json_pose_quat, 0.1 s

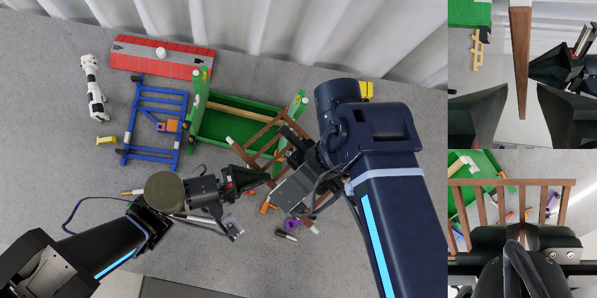R 409 -154 211, -9 5 -99, -60 -80 1, 8. L 386 -78 211, 38 -92 -8, 8 -5 100, 35. Camera 311 -16 768, 21 3 -98, 18 -98 1
{"right": {"position": [0.409, -0.154, 0.211], "rotation": [0.009, -0.946, 0.319, 0.049], "gripper": 0.008}, "left": {"position": [0.386, -0.078, 0.211], "rotation": [0.669, 0.716, 0.162, 0.114], "gripper": 0.035}}

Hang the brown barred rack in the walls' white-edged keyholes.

{"right": {"gripper": 0.000}, "left": {"position": [0.387, -0.080, 0.211], "rotation": [0.668, 0.716, 0.165, 0.116], "gripper": 0.034}}
